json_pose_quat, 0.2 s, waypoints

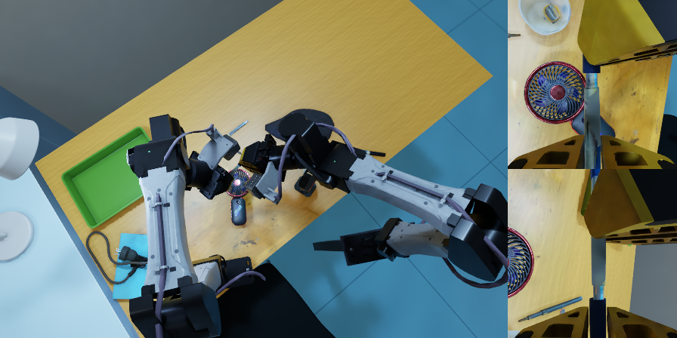R 252 98 172, 21 82 -53, 43 41 80, 9. L 222 150 172, 0 -53 -85, -73 -59 36, 7. Camera 48 107 868, 25 -4 -97, -18 -98 -1
{"right": {"position": [0.252, 0.098, 0.172], "rotation": [0.018, -0.248, -0.839, -0.484], "gripper": 0.009}, "left": {"position": [0.222, 0.150, 0.172], "rotation": [0.252, 0.883, -0.379, 0.111], "gripper": 0.007}}

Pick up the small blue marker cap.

{"right": {"position": [0.248, 0.103, 0.171], "rotation": [0.018, -0.252, -0.838, -0.484], "gripper": 0.000}, "left": {"rotation": [0.252, 0.883, -0.379, 0.112], "gripper": 0.000}}
